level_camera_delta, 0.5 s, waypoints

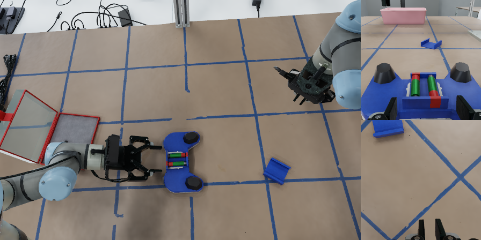R 319 665 363, 0 100 0, -73 0 68, 17. L -107 762 213, 95 31 3, 4 -1 -100, 74. Camera 823, -5 91 42, 100 6 0

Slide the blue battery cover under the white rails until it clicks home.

R500500500500500500499 L493444500500500500501
